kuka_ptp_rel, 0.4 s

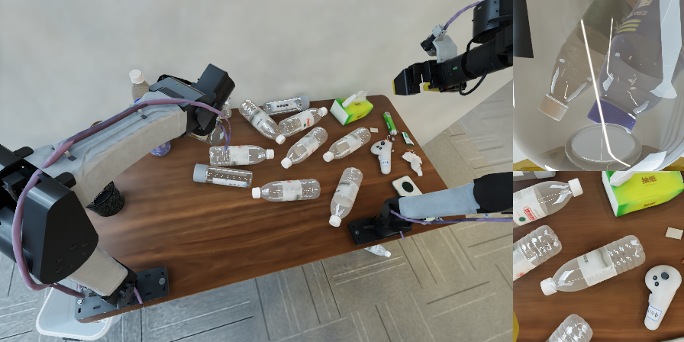R joints -13 77 98 -83 -7 -11, 276 -408 322, 48 1 -88, 0 -100 -1, 94. L joints -43 98 83 -54 -53 79, 362 206 229, 71 42 -56, -70 50 -51, 31. Camera -69 145 687, 43 -23 -87, -24 -96 13

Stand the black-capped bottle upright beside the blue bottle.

R: GRIP(94.4)
L: PTP_REL {A1 -3.10, A2 -0.80, A3 -0.67, A4 -14.45, A5 -10.41, A6 -3.73}
L: GRIP(24.7)
